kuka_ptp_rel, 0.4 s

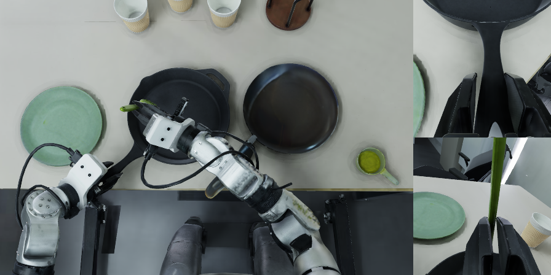R joints -54 -1 36 14 13 18 11, 352 158 158, 54 84 -8, 81 -49 32, 6. L joints 8 66 18 -18 -33 38 -51, 248 219 65, 50 -52 -70, -72 -69 0, 25. Camera 149 8 865, 20 3 -98, 0 -100 -3

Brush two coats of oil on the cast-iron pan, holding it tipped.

R: PTP_REL {A1 6.86, A2 -8.75, A3 -3.70, A4 -19.18, A5 3.31, A6 10.39, A7 -0.49}
R: GRIP(0.0)
L: GRIP(0.0)
